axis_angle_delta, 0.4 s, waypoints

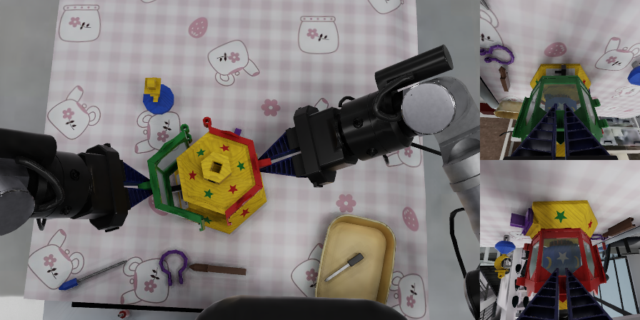R 340 -17 113, -17 75 -64, -97 -22 0, 11. L 298 164 117, 11 -50 -86, 97 23 -1, 11. Camera 162 15 968, 21 1 -98, 3 -100 0

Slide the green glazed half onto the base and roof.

right position: -0.1 0.0 -0.1; rotation: -0.68 0.20 -0.71 0.2; gripper: 0.0
left position: 0.4 -1.7 -0.6; rotation: 0.44 -0.39 0.81 0.6; gripper: 0.0
